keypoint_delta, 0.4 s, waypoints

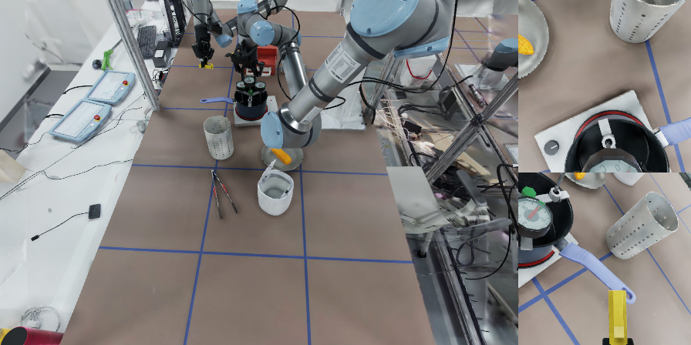R -274 779 1195, 1 74 -67, -57 -55 -61, 15. L -48 762 1055, -1 100 -1, -95 0 32, 56. Camera 1017, 0 82 57, 100 0 0

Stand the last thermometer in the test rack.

R500500500492492491508508509 L498551500538500486463500511
